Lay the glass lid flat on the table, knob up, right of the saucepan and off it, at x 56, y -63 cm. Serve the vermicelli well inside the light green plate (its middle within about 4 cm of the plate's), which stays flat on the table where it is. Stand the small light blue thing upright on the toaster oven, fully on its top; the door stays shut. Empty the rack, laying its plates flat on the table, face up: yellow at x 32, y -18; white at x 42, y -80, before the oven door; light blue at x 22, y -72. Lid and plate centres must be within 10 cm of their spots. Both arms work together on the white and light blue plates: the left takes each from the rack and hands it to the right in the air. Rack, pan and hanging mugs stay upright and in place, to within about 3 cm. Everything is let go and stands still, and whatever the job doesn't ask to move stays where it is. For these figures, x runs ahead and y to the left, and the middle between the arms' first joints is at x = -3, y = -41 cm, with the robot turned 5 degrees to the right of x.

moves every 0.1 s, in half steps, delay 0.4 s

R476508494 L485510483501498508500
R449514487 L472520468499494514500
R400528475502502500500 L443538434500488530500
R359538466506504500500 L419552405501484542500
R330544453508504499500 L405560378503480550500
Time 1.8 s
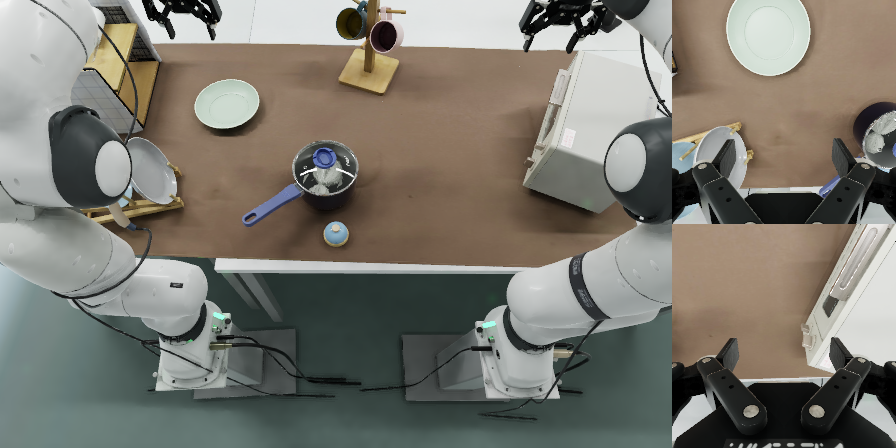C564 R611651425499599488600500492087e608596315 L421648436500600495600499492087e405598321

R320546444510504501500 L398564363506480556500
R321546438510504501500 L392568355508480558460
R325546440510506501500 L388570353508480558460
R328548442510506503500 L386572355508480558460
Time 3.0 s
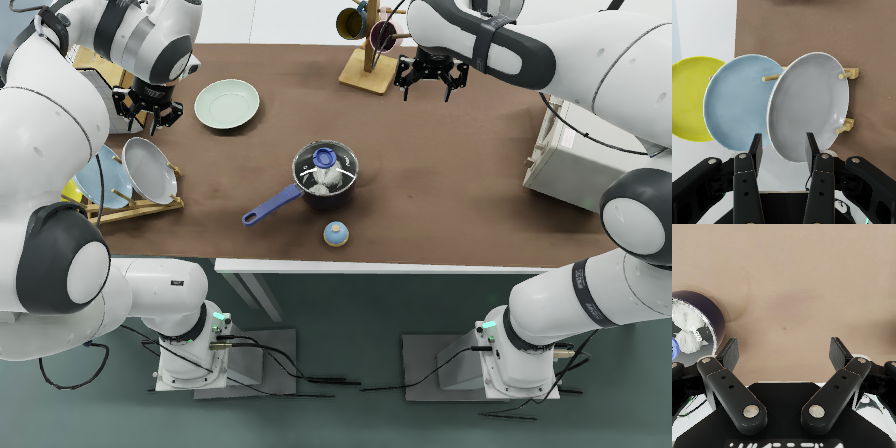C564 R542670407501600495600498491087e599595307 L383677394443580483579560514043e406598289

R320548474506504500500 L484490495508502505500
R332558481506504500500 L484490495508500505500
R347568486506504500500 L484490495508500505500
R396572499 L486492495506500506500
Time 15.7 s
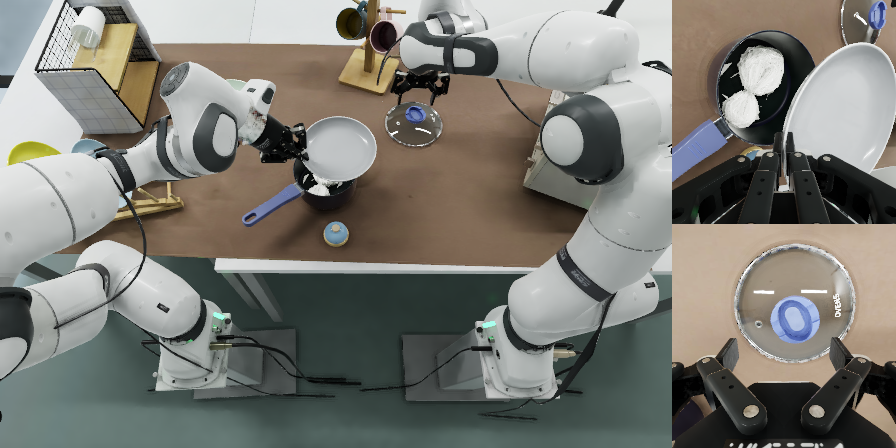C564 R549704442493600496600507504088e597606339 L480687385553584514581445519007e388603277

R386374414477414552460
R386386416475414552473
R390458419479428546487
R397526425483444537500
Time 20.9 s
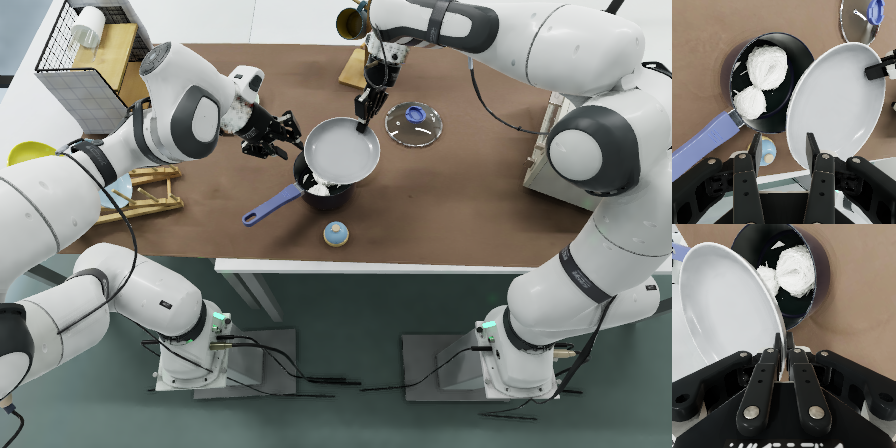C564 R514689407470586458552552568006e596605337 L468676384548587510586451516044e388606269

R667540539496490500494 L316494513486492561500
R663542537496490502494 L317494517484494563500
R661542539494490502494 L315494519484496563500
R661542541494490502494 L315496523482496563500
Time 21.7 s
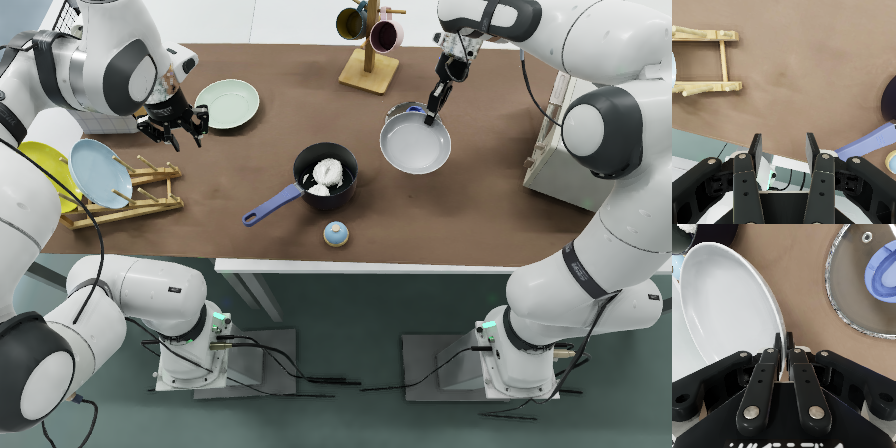C564 R564702422473586456546552572006e606607342 L410670382489599499597511522044e398608264

R660538555494492504494 L319492520484500563500
R634558547494492504494 L333506517486502555500
R605576539494494502494 L345524515487502549500
R558580524492496503494 L385544514492504533500
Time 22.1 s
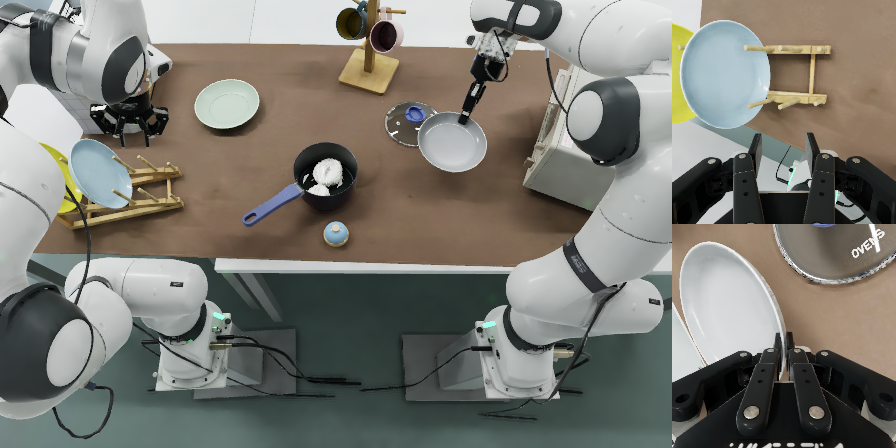C564 R589709429475586455542552574006e613612348 L381668384459591491589542520044e403605270

R525578514494496500494 L419558512497506518500
R507560512 L457550511501506508500
R505544510 L479534513502506506500
R503528508 L493520515504506506500
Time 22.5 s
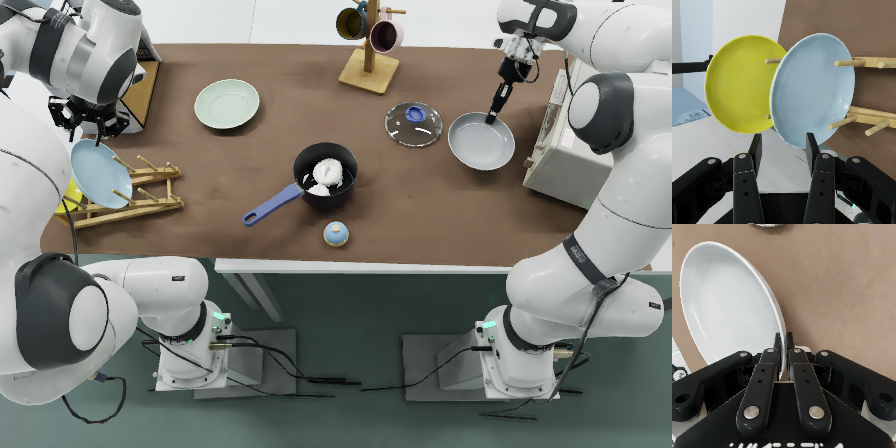C564 R607719434475584453539553575006e618619355 L357667383438577483575564518044e406602274

R505520508 L497514518504506506500
R505514508 L497514518504506504500
R505514508 L497514518504506504500
R505514508 L499514514504504504500
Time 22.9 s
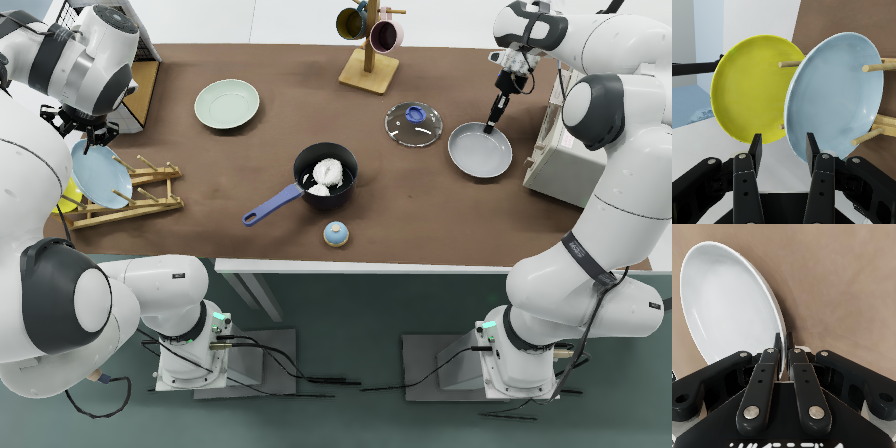C564 R608728435474584451539555574006e620623359 L352672383437575482573566516044e407602276

R505514508 L499512508
R505512508500500500517 L500508504
R507510510500500500517 L500504502
R507508508502500500517
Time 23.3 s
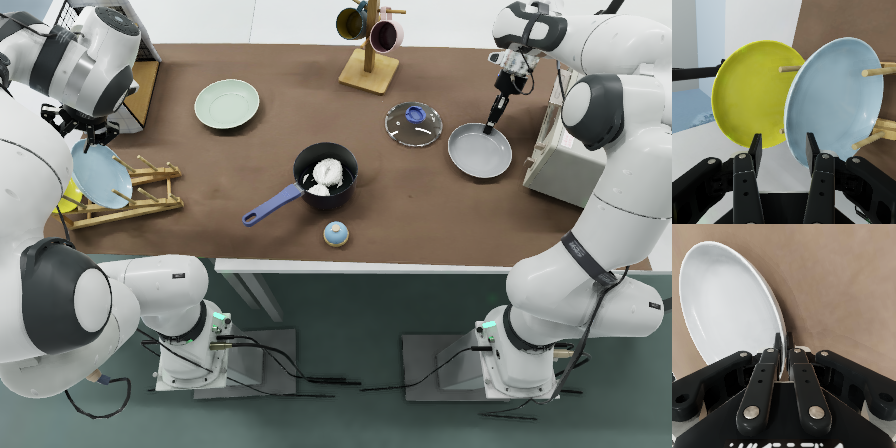C564 R608728435475584451539555574006e620624359 L352672384435575484573567515044e407602276

R504500504500500500506
hold
hold
hold
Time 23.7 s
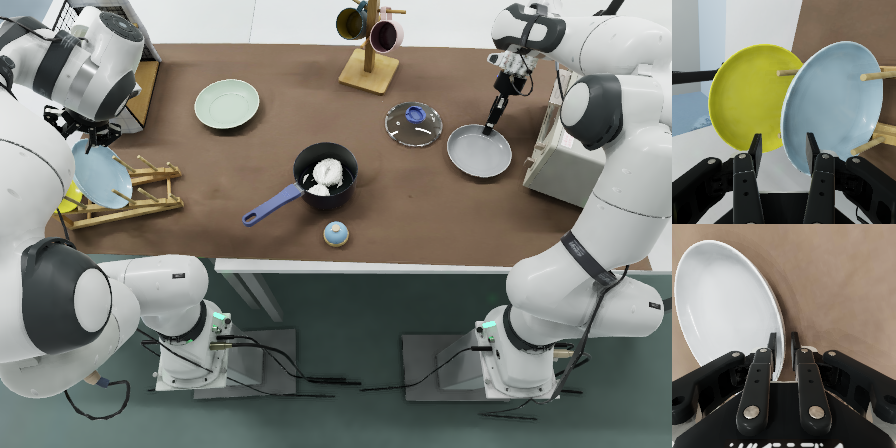C564 R608729436475584452538554575023e620624360 L351674384435574485572567516044e407602276

hold
hold
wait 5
R507482510 L490510501
R511462521 L480524501
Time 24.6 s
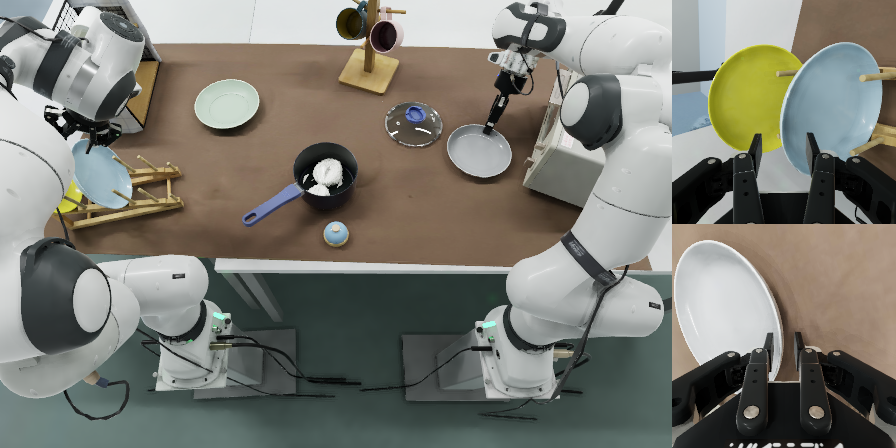C564 R608729436475584452539554575023e620625360 L351674385435574485573567516044e406602277

R494422524 L472536498
R469384520498502500500 L468546494
R423362495498506500500 L469544492
R384356474498510500500 L471540490
R354356450496514500500 L479526489
R345356432496516500500 L487516491
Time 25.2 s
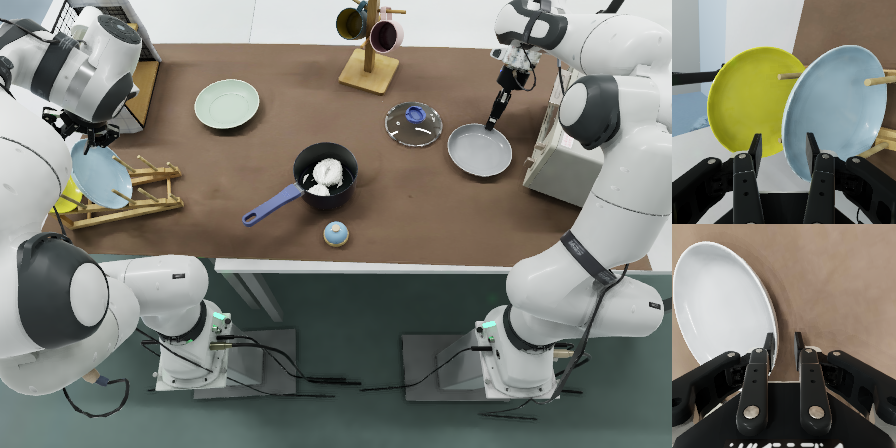C564 R610725440475585453539553576023e619625361 L348677385435574485572567516044e406601278

R346362422496516500521 L491508493
R350366414496516500521 L493504492
R354368412494516500519 L493504492
R356370410494516500508 L493504492
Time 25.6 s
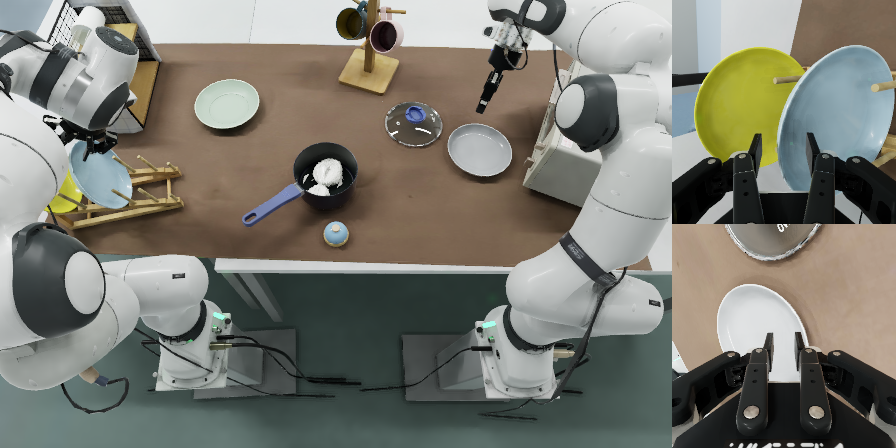C564 R593709441475586455541551575023e614620357 L345681385435574484573567516044e405601279

R358372412494518500500 L493504492500500500460
R358374414494518500500 L495504492500500500460
R368382415494516500500 L500500496500502502460
R376388416494514500500 L502498498500502502475
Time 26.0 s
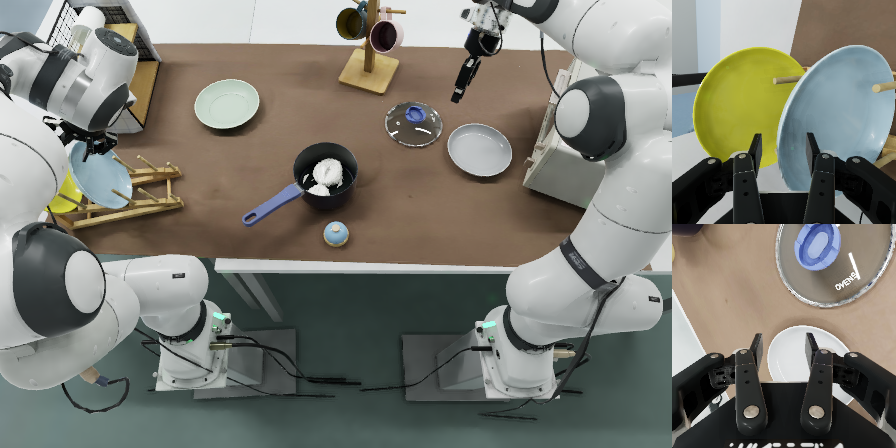C564 R572693435473586457545550574044e608613349 L345682385435574485573567516044e405601279

R403408426494512500500 L506498498500502500491
R426424437494510500500 L508502497500502498493
R454444449492510501500 L504478498500502498493
R475458458492508503500 L500454496500500498493
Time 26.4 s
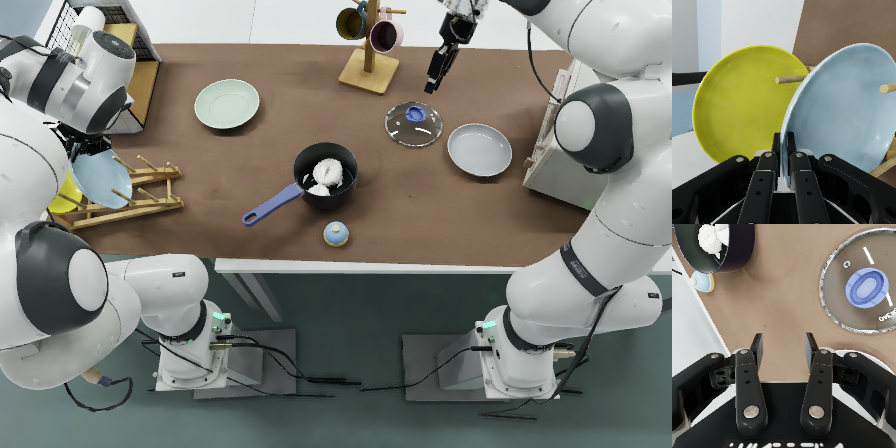C564 R552678429471587460549549572044e604608343 L343682384434574484572567516007e406601279

R485466463492506503500 L494422494
R487470463492506503500 L487394493
R487470463492506503500 L485376491
R487470463492506503500 L487374491
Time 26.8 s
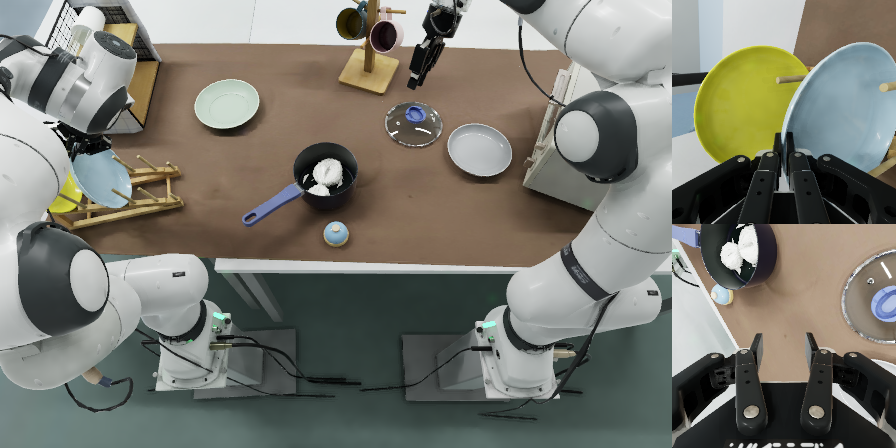C564 R544672425471588461551548571044e601606340 L344681384434574485572568516007e406601279

R492472468494504500500 L493392490
R496480476 L497410492497498492493
R501490484 L504444494497498492493
R501500490 L508468493497498490493
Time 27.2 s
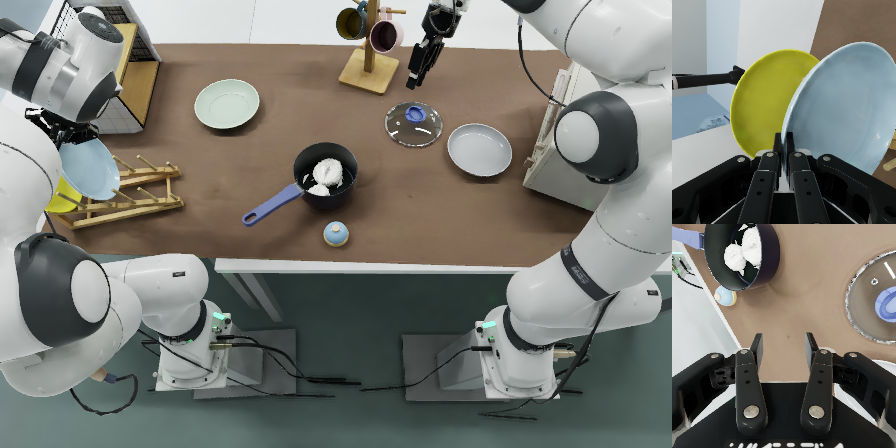C564 R543671424469586460551550570044e601606339 L341667384432572486570569516007e406602276

R504506496 L510486493497498490493
R502508500 L510492493495498490493
R500506502 L510492493495498490493
R498502504 L510492493495498490493
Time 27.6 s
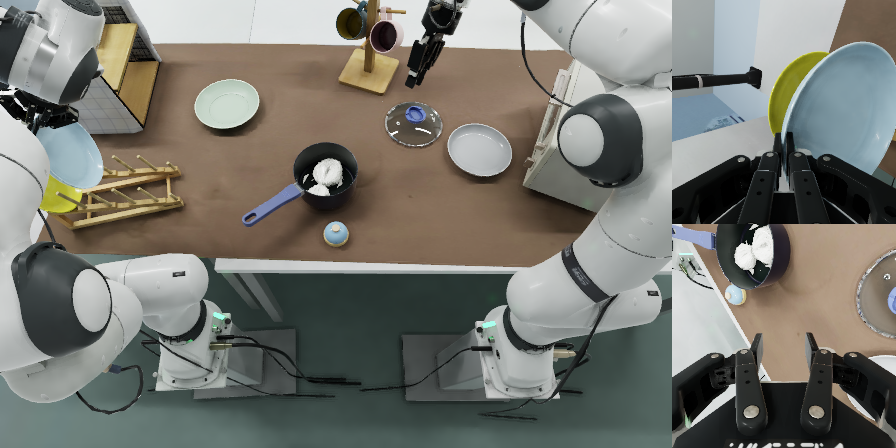C564 R542667421469586459552551569044e602605337 L339657384432572487570570517007e407603274

R496500506 L508492495497500492493
R496500506 L504492500
R496500506
R498500506
